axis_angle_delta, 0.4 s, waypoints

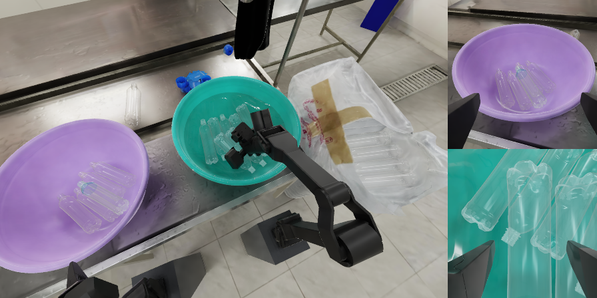R 342 -184 112, 52 34 -79, 46 -88 -7, 63. L 90 260 374, 85 28 -44, 31 -95 -1, 86. Camera 49 -19 716, 44 -17 -88, -36 -93 0

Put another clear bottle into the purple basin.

right position: 1.1 0.8 -2.9; rotation: 0.03 0.82 0.56 0.1; gripper: 5.3
left position: 0.0 0.0 0.0; rotation: 0.89 -0.04 -0.46 0.1
